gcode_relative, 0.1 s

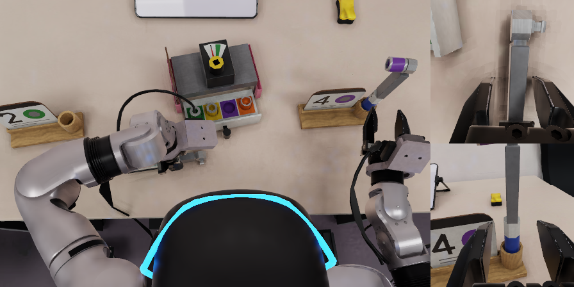R 277 -296 121, 98 -19 -3, -19 -98 0, 40. L 242 82 19, 0 -15 -99, -99 -12 1, 34. Camera 62 15 671, 30 -1 -95, -4 -100 0

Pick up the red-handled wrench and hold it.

T2 G91 G1 X-1.0 Y0.0 Z-1.1 A0.0 B0.0 C-0.5 S0.0
